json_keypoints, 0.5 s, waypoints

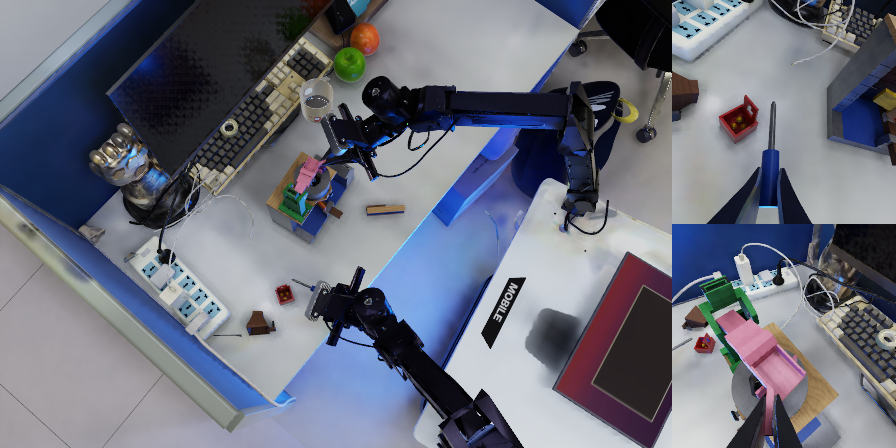R 507 -37 225, 52 68 -52, 79 -62 -1, 5. L 397 182 93, 84 -6 -54, 12 -95 28, 11. Camera 269 337 1332, 14 -23 -96, -86 -50 0
{"right": {"points": [443.9, -118.8, 286.7, 497.0, -29.8, 225.0, 516.5, -45.1, 224.6]}, "left": {"points": [296.0, 188.7, 158.0, 398.4, 167.1, 97.2, 394.7, 197.0, 88.5]}}

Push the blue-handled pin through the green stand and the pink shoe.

{"right": {"points": [445.0, -118.0, 285.5, 500.8, -30.9, 223.8, 516.4, -43.4, 223.6]}, "left": {"points": [308.2, 138.1, 223.0, 412.1, 86.4, 190.6, 411.7, 99.2, 175.2]}}
